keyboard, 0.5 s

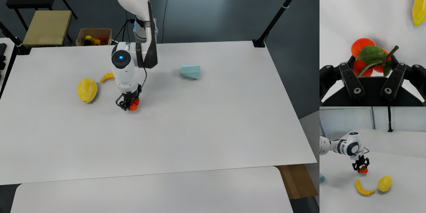R -124 824 409, 0 100 -2, 55 2 83, 73. Camera 856, 2 90 43, 100 -2 0

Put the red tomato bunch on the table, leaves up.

> f1 x41
